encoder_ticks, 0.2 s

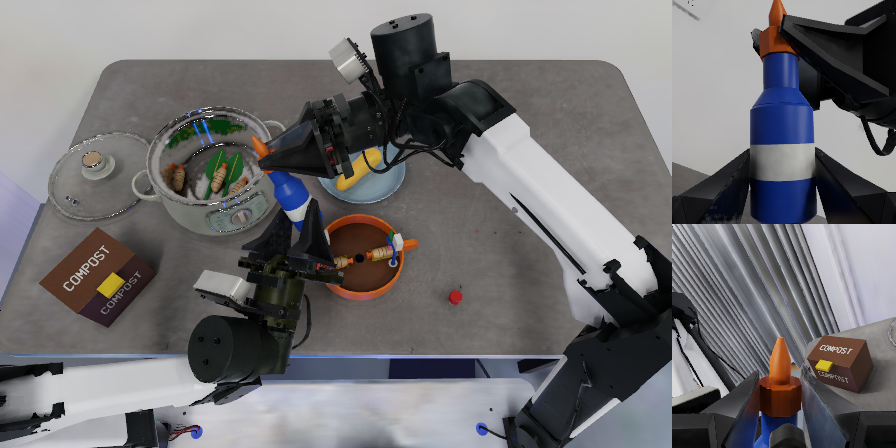R joints 36 102 108 -32 -66 0, 277 76 380, -23 95 -20, 89 12 -45, 24. L joints -70 79 31 81 -51 -7, 249 44 314, 93 -23 29, -35 -77 53, 38. Camera -3 3 739, 47 0 -88, -2 -100 0
2457,3213,3275,1680,1298,2047,24,1252,2951,2401,2969,1462,1974,38

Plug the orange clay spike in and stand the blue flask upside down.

2457,3213,3275,1680,1298,2047,0,1252,2951,2401,2968,1462,1974,0
